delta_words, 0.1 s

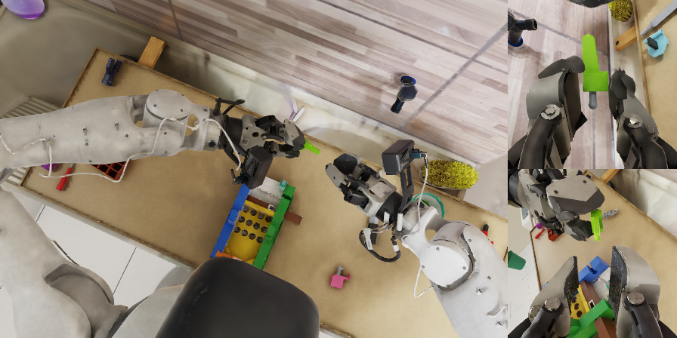R 147 820 181, -73 23 65, 64 58 51, 24. L 80 837 225, 96 26 -10, -27 77 -58, 19. Camera 1060, 0 98 21, 100 0 0

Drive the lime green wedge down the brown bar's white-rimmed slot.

R left 11 down 4 away 12 ccw 1 tipleft 1 close 1 L up 1 away 1 tipaway 0 close 19
